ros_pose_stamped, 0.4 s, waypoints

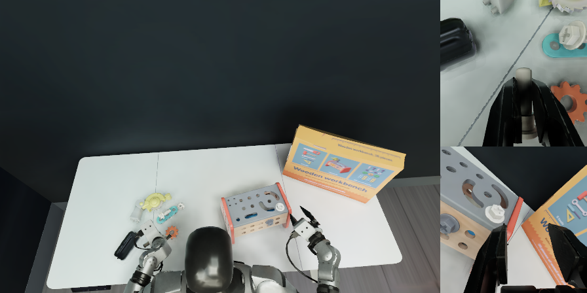R 224 -292 211, 91 32 -27, 42 -73 54, 42. L 221 253 45, 54 35 -77, 56 -83 2, 12. Camera -96 -23 1140, 56 -1 -83, -5 -100 -2
right_pose: {position: {x: 0.2237, y: -0.2921, z: 0.2112}, orientation: {x: 0.710, y: 0.360, z: 0.600, w: 0.077}}
right_gripper: {position: 0.0415}
left_pose: {position: {x: 0.2210, y: 0.2535, z: 0.0454}, orientation: {x: -0.897, y: -0.281, z: -0.328, w: 0.090}}
left_gripper: {position: 0.0124}

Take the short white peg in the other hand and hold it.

right_pose: {position: {x: 0.2236, y: -0.2922, z: 0.2110}, orientation: {x: 0.710, y: 0.360, z: 0.600, w: 0.077}}
right_gripper: {position: 0.0426}
left_pose: {position: {x: 0.2283, y: 0.2171, z: 0.0846}, orientation: {x: -0.845, y: -0.281, z: -0.447, w: -0.092}}
left_gripper: {position: 0.0000}
